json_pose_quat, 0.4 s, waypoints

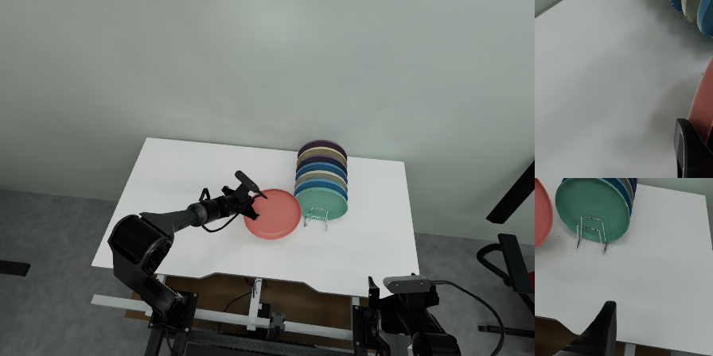R 81 -284 318, 77 4 -64, 13 -99 10, 100. L 334 104 196, 53 -34 -77, -62 -78 -8, 7. Camera -118 24 1080, 52 3 -85, 8 -100 2
{"right": {"position": [0.081, -0.284, 0.318], "rotation": [0.017, 0.902, 0.082, 0.424], "gripper": 0.100}, "left": {"position": [0.334, 0.104, 0.196], "rotation": [0.076, 0.885, -0.320, 0.328], "gripper": 0.007}}

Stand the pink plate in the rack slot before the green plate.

{"left": {"position": [0.339, -0.024, 0.278], "rotation": [0.018, 0.735, -0.430, 0.524], "gripper": 0.000}}
